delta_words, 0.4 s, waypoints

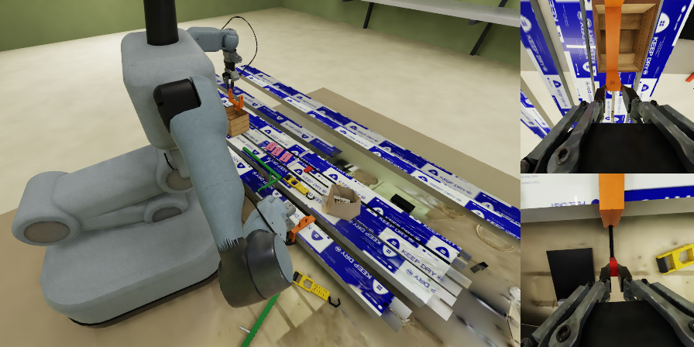R 76 911 477, 13 99 9, 62 -1 -78, 12. L -191 660 1395, -10 99 11, -77 -1 -64, 26. Camera 973, 0 71 71, 100 0 0

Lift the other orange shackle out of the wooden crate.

R right 31 up 1 away 21 tipaway 0 close 12 L right 1 up 14 away 2 tipaway 1 close 17
